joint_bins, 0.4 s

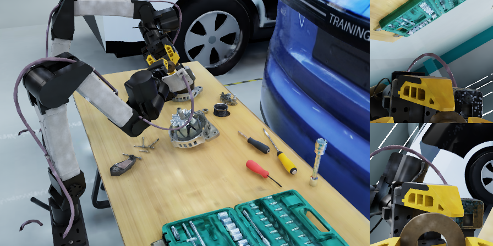R joints 19 88 35 70 -35 69, 351 -1 286, 54 81 23, 53 -11 -84, 35. L joints -3 105 98 -71 64 -71, 364 64 267, 6 -90 -44, 86 -18 48, 42. Camera 27 -1041 759, 29 80 -52, 94 -34 0

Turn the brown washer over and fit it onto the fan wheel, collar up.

128 128 128 129 127 127 63 128 128 129 127 127 128 114
